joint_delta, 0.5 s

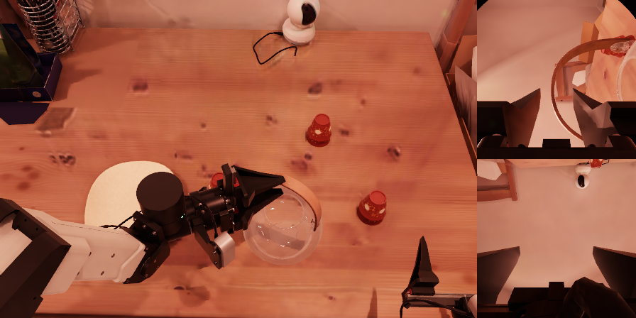R joints 0 2 1 0 0 2, 246 -307 186, 100 0 -2, 1 100 5, 88. L joints -35 113 49 64 35 91, 354 -61 173, 35 -94 -1, 0 2 -100, 35. Camera -12 -10 769, 58 1 -82, 0 -100 -1

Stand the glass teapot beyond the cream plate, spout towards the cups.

L486512526485477500499
